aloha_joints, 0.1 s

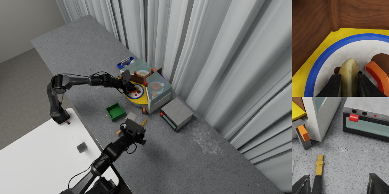R joints 6 60 -61 10 42 -8, 307 -229 207, 77 24 -59, 30 -96 -1, 49. L joints -29 111 -94 3 29 -7, 483 60 115, 68 -33 -65, -44 -90 0, 16. Camera 111 -516 1065, 34 41 -84, 77 -64 0
[-0.510, 1.942, -1.636, 0.045, 0.504, -0.121, 0.16, 0.113, 1.044, -1.063, 0.172, 0.725, -0.148, 0.49]

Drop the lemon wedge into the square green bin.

[-0.510, 1.936, -1.638, 0.044, 0.508, -0.119, 0.15, 0.113, 1.044, -1.063, 0.172, 0.725, -0.148, 0.50]
